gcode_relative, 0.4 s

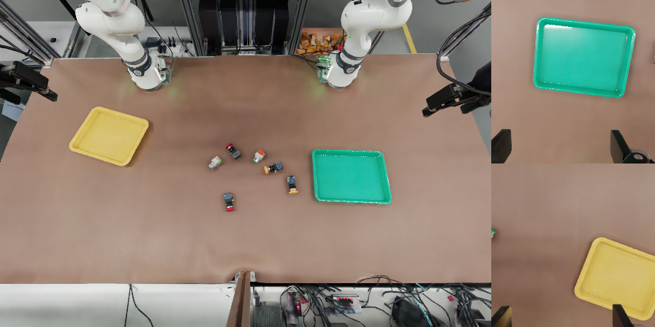R 517 -485 536, -9 3 -100, 7 -100 -3, 84. L 537 505 499, -6 5 -100, 7 -100 -5, 84. Camera 828 26 939, -34 -2 -94, 0 100 -2

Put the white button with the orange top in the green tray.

T2 G91 G1 X-7.1 Y-39.2 Z-31.1 A-0.2 B-0.3 C-3.6 S84.1
